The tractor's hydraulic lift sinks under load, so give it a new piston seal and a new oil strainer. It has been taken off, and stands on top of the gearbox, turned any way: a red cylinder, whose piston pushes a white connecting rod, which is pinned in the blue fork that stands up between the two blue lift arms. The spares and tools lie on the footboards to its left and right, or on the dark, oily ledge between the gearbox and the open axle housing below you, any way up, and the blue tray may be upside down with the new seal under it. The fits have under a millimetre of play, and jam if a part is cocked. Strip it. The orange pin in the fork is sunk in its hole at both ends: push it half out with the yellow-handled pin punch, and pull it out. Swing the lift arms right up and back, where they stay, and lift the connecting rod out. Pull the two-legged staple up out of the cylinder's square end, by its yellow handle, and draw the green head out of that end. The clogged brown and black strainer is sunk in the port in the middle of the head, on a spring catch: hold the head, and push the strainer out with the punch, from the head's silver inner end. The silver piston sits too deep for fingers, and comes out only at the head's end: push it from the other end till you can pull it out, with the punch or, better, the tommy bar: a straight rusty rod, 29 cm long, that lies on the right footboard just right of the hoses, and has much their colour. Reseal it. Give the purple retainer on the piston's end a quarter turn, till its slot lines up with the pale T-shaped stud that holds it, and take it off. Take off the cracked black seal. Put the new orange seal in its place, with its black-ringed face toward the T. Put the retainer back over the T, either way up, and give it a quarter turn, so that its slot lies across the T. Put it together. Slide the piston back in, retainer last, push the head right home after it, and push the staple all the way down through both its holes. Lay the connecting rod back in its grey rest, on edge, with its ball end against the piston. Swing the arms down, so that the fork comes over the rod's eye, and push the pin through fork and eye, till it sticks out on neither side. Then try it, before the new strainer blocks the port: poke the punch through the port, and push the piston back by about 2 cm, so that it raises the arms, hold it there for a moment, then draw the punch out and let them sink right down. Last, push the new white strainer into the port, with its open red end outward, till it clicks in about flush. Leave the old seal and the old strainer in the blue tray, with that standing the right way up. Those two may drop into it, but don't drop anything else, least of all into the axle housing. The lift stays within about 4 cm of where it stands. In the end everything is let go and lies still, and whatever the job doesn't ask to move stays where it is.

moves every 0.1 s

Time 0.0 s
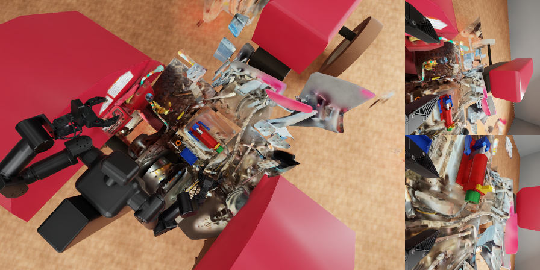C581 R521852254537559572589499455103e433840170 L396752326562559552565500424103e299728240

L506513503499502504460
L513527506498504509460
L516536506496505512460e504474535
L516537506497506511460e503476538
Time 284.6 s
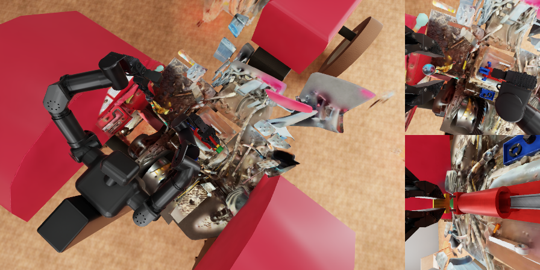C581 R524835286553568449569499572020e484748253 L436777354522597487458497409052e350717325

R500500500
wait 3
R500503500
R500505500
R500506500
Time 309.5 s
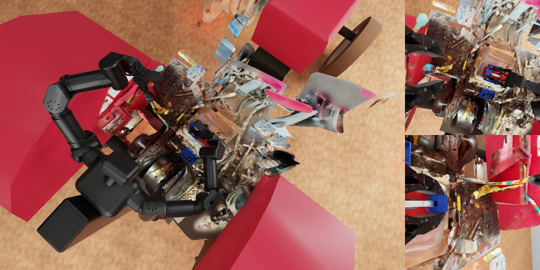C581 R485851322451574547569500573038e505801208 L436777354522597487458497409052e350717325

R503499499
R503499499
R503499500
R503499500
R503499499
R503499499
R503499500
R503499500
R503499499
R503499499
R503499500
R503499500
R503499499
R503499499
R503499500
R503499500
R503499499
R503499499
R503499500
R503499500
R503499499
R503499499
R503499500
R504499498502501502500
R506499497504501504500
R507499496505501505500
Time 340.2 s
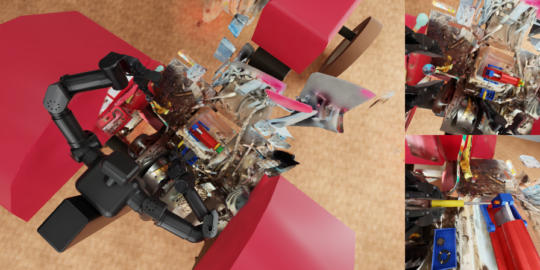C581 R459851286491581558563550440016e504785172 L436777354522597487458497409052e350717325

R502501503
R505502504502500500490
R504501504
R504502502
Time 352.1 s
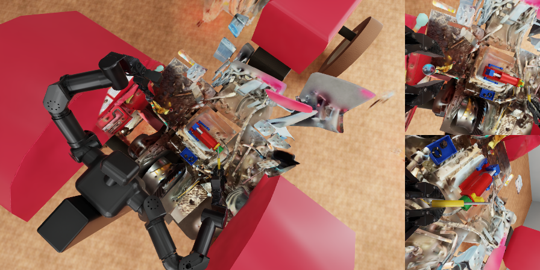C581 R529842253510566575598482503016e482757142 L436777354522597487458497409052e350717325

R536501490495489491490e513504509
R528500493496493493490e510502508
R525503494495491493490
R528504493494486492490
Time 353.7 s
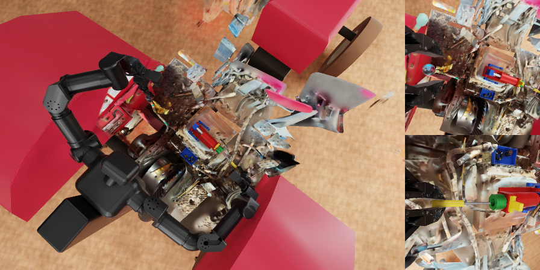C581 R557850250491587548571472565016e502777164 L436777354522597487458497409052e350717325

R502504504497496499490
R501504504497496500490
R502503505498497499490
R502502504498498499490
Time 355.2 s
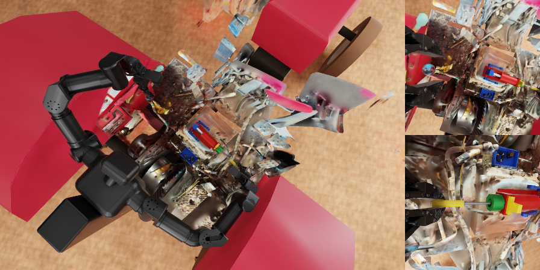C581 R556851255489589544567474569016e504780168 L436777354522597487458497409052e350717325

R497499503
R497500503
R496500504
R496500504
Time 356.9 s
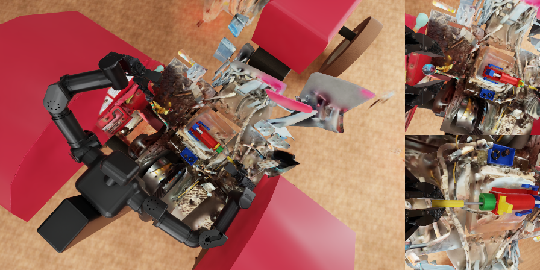C581 R552851260490589545567473569016e503779167 L436777354522597487458497409052e350717325

R496502503
R495502503
R496502502
R496502502
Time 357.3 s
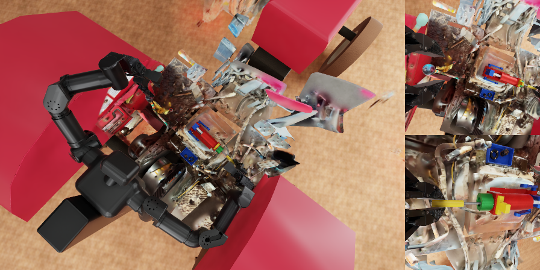C581 R550851261490589545567473569016e503779167 L436777354522597487458497409052e350717325

R495501503
R495501504
R496501502
R497501503
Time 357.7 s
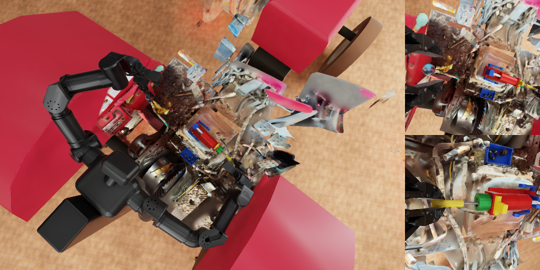C581 R549851262490589545567473569016e503779167 L436777354522597487458497409052e350717325

R496501503
R495501504
R495501504
R496501504
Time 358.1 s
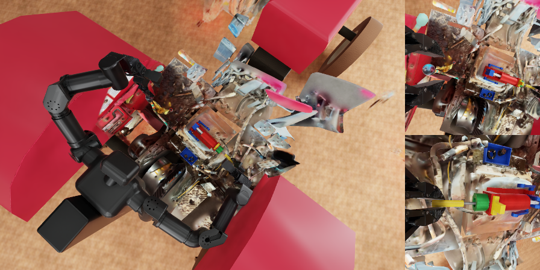C581 R548851263490589545567473569016e503779167 L436777354522597487458497409052e350717325

R495501504
R494501505
R496501503
R496501503
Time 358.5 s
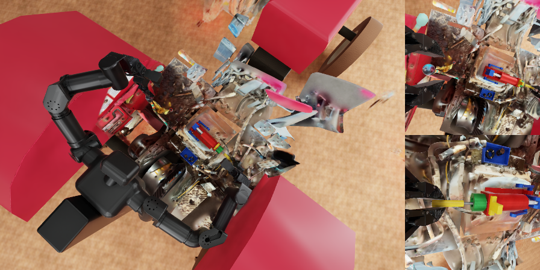C581 R547851264490589545567473569016e503779167 L436777354522597487458497409052e350717325

R495501505
R494501505
R495501504
R495501505
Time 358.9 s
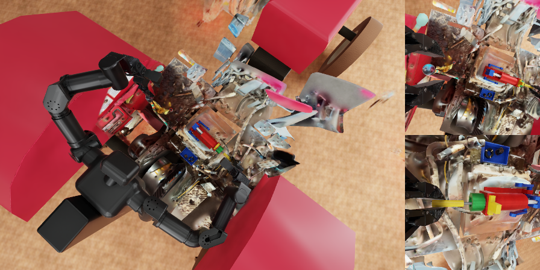C581 R546851265491589544568473569016e503779167 L436777354522597487458497409052e350717325

R493501506
R492501508
R492501507
R492501507
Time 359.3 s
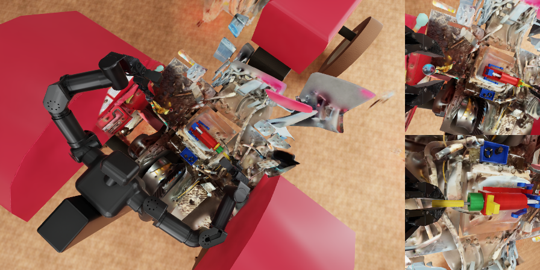C581 R545851266491589544568473568016e503779168 L436777354522597487458497409052e350717325

R491501507
R490500508
R491500507
R494500506
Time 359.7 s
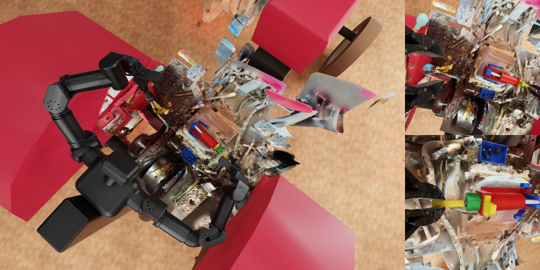C581 R544851267491589544568473568016e503779168 L436777354522597487458497409052e350717325

R495501505
R496501504
R496500503
R496500502
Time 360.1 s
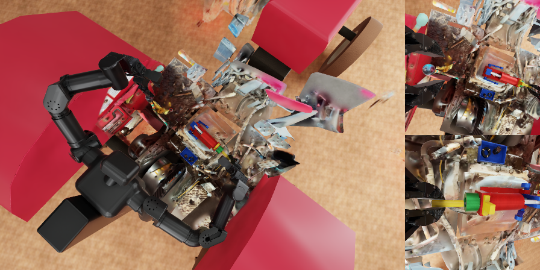C581 R543851268491589545567473569016e503780168 L436777354522597487458497409052e350717325

R497501502
R497501502
R497500502
R497500502
R497501502
R497501502
R497500502
R497500502
R497501502
R497501502
R497500502
R497500502
R497501502
R497501502
R497501502
R497501502
R497501502
R497500502
R497500502
R498500501
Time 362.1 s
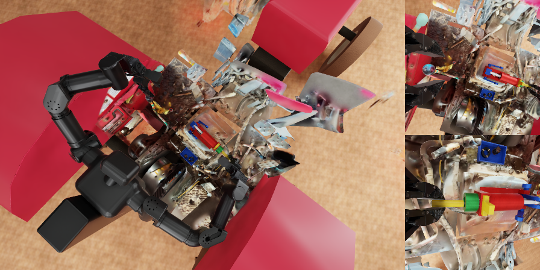C581 R543851268490589545567473569016e504780168 L436777354522597487458497409052e350717325

R497500502
R496500503
R497500503
R498500502
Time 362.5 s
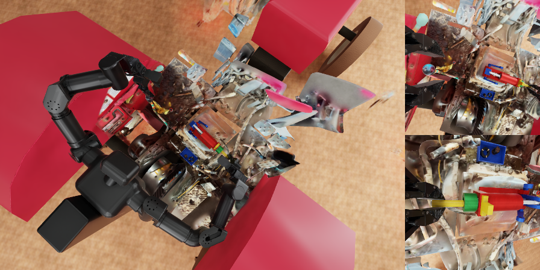C581 R542851269490589545567473569016e504780168 L436777354522597487458497409052e350717325

hold
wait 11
R502500497
R506500493
R509500490
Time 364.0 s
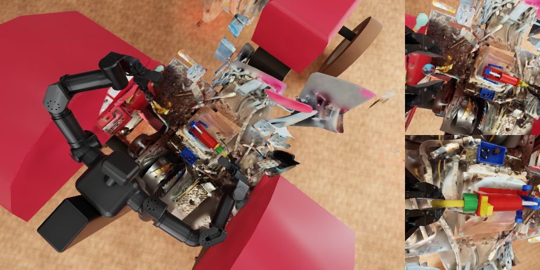C581 R542851269489589545566472570016e504780168 L436777354522597487458497409052e350717325

R512501487
R514502486
R514502485
R516502482 L504514503500499506490
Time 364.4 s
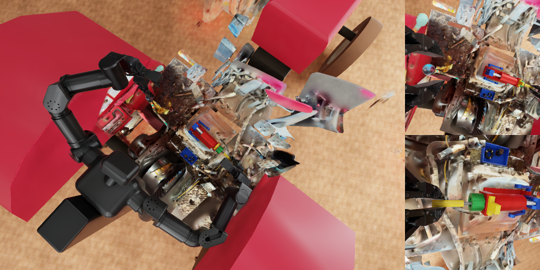C581 R547851265489588545566472570016e503779168 L437777354521597487459497409051e352717325

R518502480 L507528507500499512490
R517502482 L506529506500499512492
R516502483 L506530505500501512500
R517501482 L507533505501502513500
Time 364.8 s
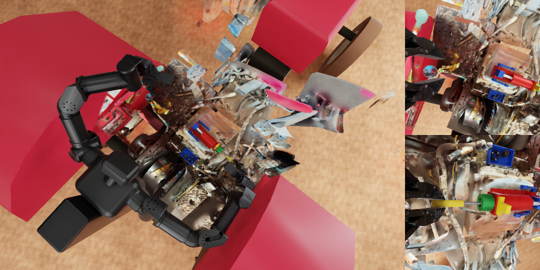C581 R552851260489588545566472570016e503779168 L439788357505599487460490409043e365719325

R517502482 L507535504501503512500
R516502483 L506536503501505511500
R515502483 L506537503502506511500
R516502483 L506538501502506511500
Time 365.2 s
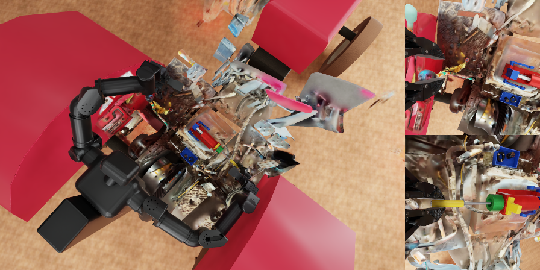C581 R557851254489589545566472570016e504780169 L442801358489599490455486412043e378724325

R517499501499504500490 L505538500502507509500
R518495520500507500490 L505539500502508508500
R517490531501508500490 L504539500502508508500
R508493531500505501490 L504538499502508506500
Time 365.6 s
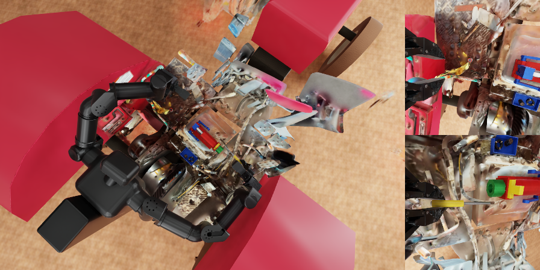C581 R562850262492589546572474564016e506783175 L444816358478597496447484417043e387731326

R498497533500502502490 L504538498502508505500e511522508
R493500534500501503490e505515525 L502537497502507504500e510523509
R497500520e502512516 L502527493499505502500
R493502519499500502490 L501525496501504502500
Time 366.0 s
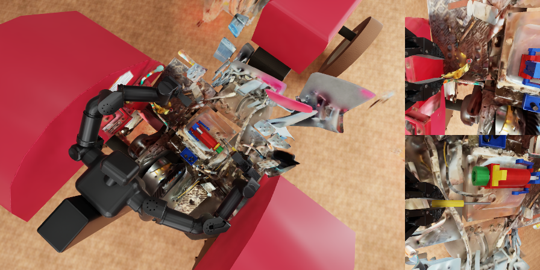C581 R559850274488588545573476564016e508787184 L445828358473596501441484421043e390738328

R491505521496499503490 L504530498502504501500
R486504532497498504490 L503537495502505502500e507522507
R493502520 L501525496501503501500e502518508
R492502517497499501490 L501526494500501500500
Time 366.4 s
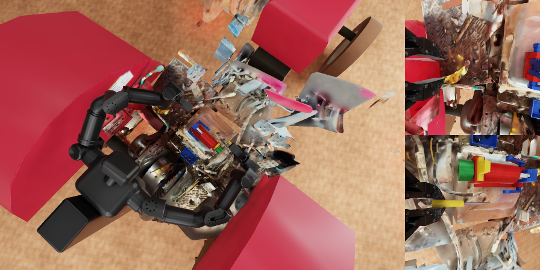C581 R554851285483589542572482567016e509790193 L447839358473596505437486423043e393744330

R488504520495499501490 L502530498502501499500
R481505530495498502490 L501537496
R490503518496499501490 L500525495500501501500
R490503517496499500490 L500525497501498500500
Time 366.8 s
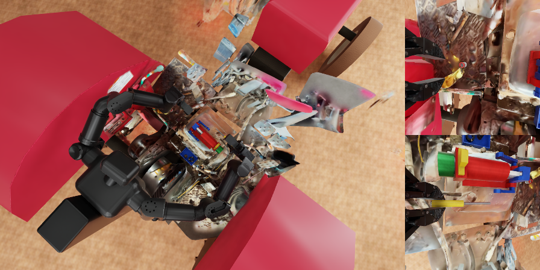C581 R547852294480591536570487570016e509791202 L447850357473596508437489423043e394751331

R487505519494500500490 L501530499503496498500e502525507
R479505527494498500490 L499537497502496499500e502531508
R488503517496499500490 L499528494
R489503515497499500490 L498527497501496499500
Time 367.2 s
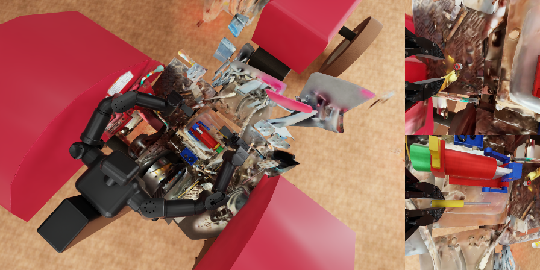C581 R540854303479593530568492573016e508791211 L447860357474596509440491421043e395758333

R486506517496500501490 L500530500503494498500
R477507524495498502490e492506529 L498537496501493499500
R487504515497499501490e494505519 L498526496500495499500
R486503515500500502490 L497524496501494499500
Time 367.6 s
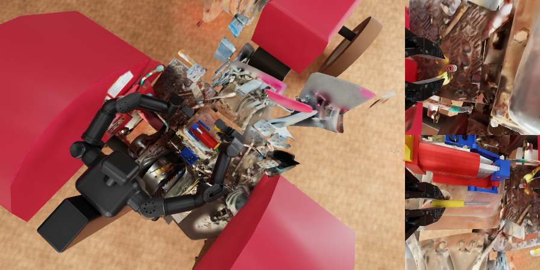C581 R532856311476594525566497575016e505793221 L447872358476596511447497415043e397768333

R486505512500500503490 L498525499502492498500
R482505514500499504490 L496527497501493499500e500528500
R487505510500500503490 L497523497501495500500e499525500
R490504507500500503490 L497520496500495499500
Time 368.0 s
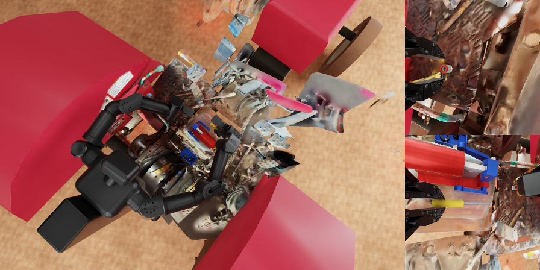C581 R524857317471592525564499577016e504794225 L446881358477596512455501411043e397776333

R496503503 L498512497500497499500
R501506500 L499504498
R504509498
R504511497
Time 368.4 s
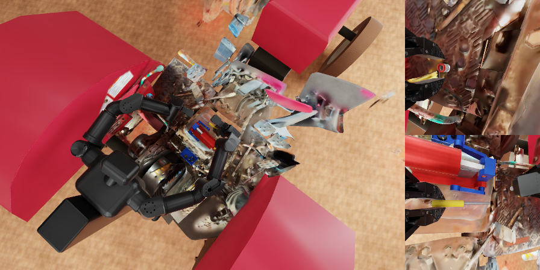C581 R523858318470592525564500577016e503794226 L445883357477597512457501410043e397778333

R504510497
R503509497
R503508497
R504508497
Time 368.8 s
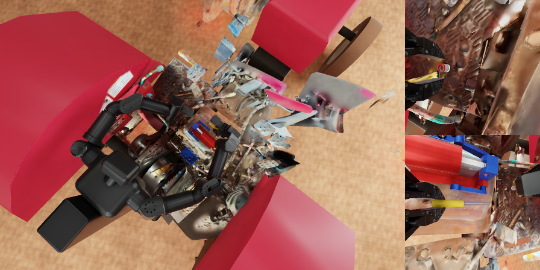C581 R523861318470592525564500577016e502795226 L446883357477597512457501410043e397778333

R504509497
R504507497
R504504496
R504503496
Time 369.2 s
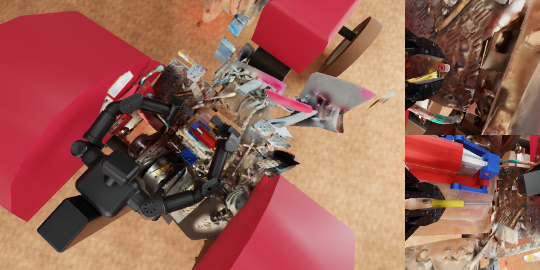C581 R523862318470592525564500577016e502796227 L446883357477597512457501410043e397778333

R504503497
R504503496
R504503496
R504502497
R505502496
R505502496
R505502496
R505502496
R505502496
R504502497
R502502499
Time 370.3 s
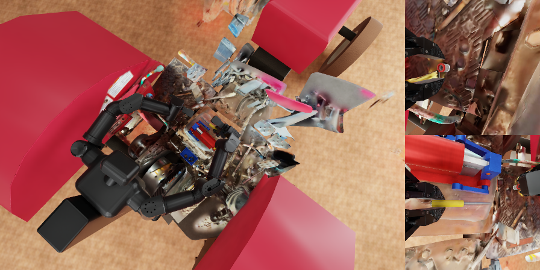C581 R524863318470592525564500577016e502796226 L446883357477597512457501410043e397778333

hold
hold
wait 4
R500502500
R500504500
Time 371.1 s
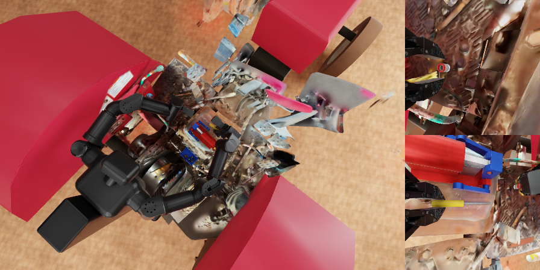C581 R524863318470592525564500576016e502796226 L446883357477597512457501410043e397778333

R500506500
R500506499
R500506499
R500506500
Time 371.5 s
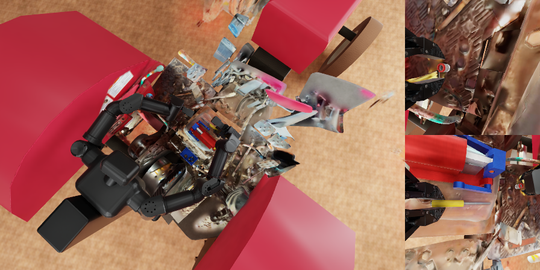C581 R524866317470592525564500576016e502797227 L446883357477597512457501410043e397778333

R500506500
R499506500
R500506499
R500500500
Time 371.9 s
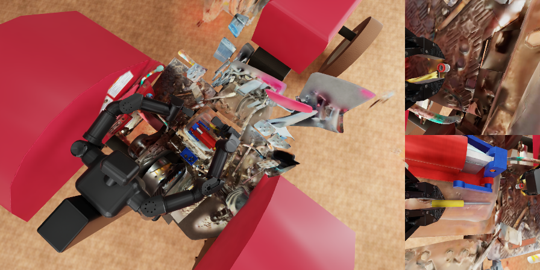C581 R524866318470592525564500577016e501797227 L446883357477597512457501410043e397778333

hold
R500500500
hold
hold
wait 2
